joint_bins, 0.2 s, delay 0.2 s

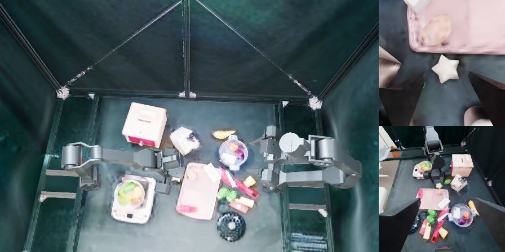R joints 2 42 86 -83 2 2, 23 -239 345, 12 76 -64, 99 -17 -1, 86. L joints -2 94 55 -30 2 17, 32 33 37, 0 -34 -94, -98 19 -7, 70. Camera -272 -47 1349, 37 1 -93, 2 -100 -1

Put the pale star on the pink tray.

128 128 128 128 128 128 255 128 130 126 132 128 128 207
